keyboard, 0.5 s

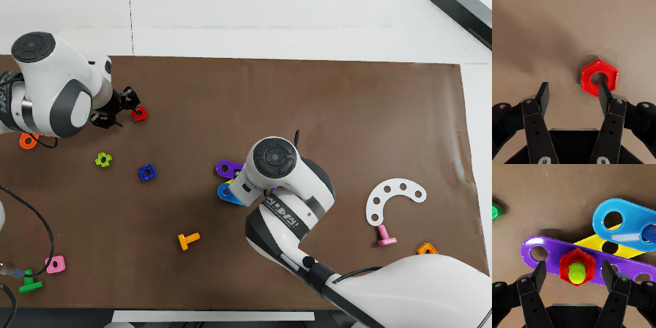R 54 719 72, 0 100 0, -100 0 -1, 74. L -350 720 258, 0 100 0, 74 0 67, 59. Camera 760, 2 99 15, 100 -2 0

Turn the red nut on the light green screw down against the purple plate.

L> x1
